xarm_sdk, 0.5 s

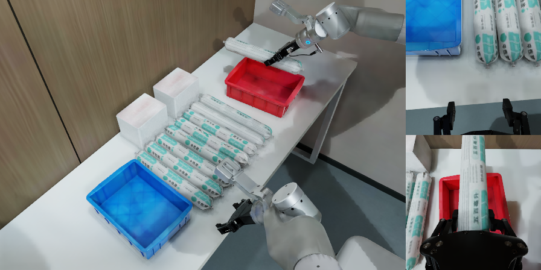R 690 -289 174, 63 1 -77, 3 -100 1, 44. L 476 237 91, 58 0 -81, 1 -100 1, 66. Camera 243 628 919, 42 -51 -75, -78 -63 -1
right.set_servo_cartesian([690.1, -289.4, 174.4, 179.5, -39.4, 2.0])
right.set_gripper_position(523)
left.set_servo_cartesian([476.4, 237.5, 91.1, 179.5, -35.7, 0.6])
left.set_gripper_position(790)

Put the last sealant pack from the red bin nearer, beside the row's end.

right.set_servo_cartesian([574.3, -204.3, 148.5, 179.5, -43.1, 2.2])
right.set_gripper_position(0)
left.set_servo_cartesian([467.6, 241.0, 95.5, 179.9, -35.5, 0.3])
left.set_gripper_position(847)
